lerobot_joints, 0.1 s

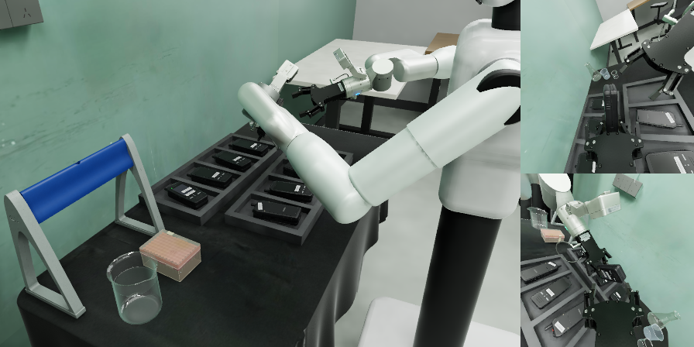R joints 31 69 -50 -123 40 18 -6, 481 -124 238, 79 54 -30, 61 -64 47, 70. L joints -47 15 41 -76 6 17 -56, 553 -55 193, 33 -78 -53, -92 -14 -37, 27. Camera 46 928 650, 41 -76 -50, -88 -47 0
{"right_j1.pos": 30.9, "right_j2.pos": 69.5, "right_j3.pos": -49.8, "right_j4.pos": -122.5, "right_j5.pos": 39.7, "right_j6.pos": 18.1, "right_j7.pos": -6.3, "right_grip.pos": 99, "left_j1.pos": -47.3, "left_j2.pos": 14.9, "left_j3.pos": 40.9, "left_j4.pos": -76.1, "left_j5.pos": 5.7, "left_j6.pos": 16.8, "left_j7.pos": -55.6, "left_grip.pos": 38}

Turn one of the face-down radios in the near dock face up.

{"right_j1.pos": 36.4, "right_j2.pos": 71.1, "right_j3.pos": -56.1, "right_j4.pos": -122.5, "right_j5.pos": 13.0, "right_j6.pos": 18.7, "right_j7.pos": 1.1, "right_grip.pos": 100, "left_j1.pos": -47.0, "left_j2.pos": 14.4, "left_j3.pos": 40.2, "left_j4.pos": -76.2, "left_j5.pos": 5.2, "left_j6.pos": 18.1, "left_j7.pos": -55.5, "left_grip.pos": 20}
